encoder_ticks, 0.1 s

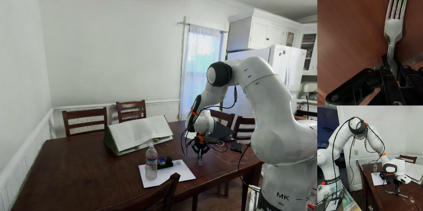R joints -37 40 -9 -115 15 155 5, 400 -434 13, 0 0 -100, 88 47 -1, 12. Camera 89 553 589, 55 -81 -21, -82 -57 2
1626,2503,1947,738,2218,3811,2110,12

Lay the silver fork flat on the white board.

1626,2495,1947,733,2215,3808,2106,0
